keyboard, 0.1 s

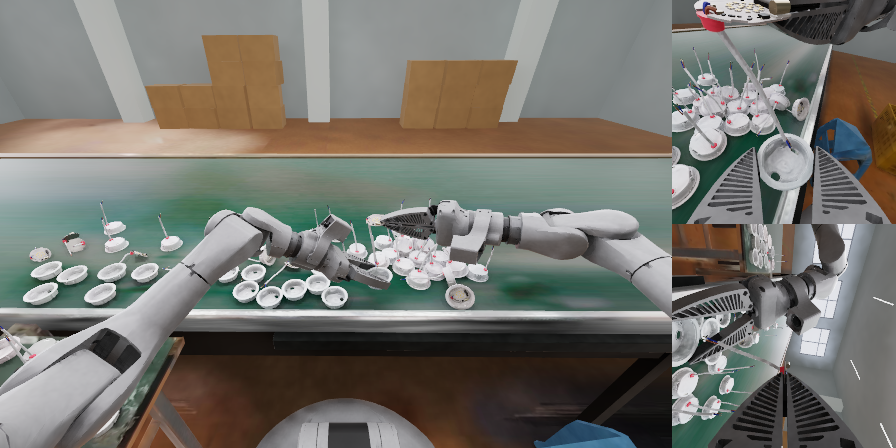R 120 347 551, -91 15 39, -18 -98 -5, 1. L 104 492 517, 81 56 20, 33 -14 -93, 74. Base. Camera 617, 0 54 84, 100 0 0

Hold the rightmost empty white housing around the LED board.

R> a5 f5 s4 q1 x1 L> d1 r6 s1 e1 l1 x6
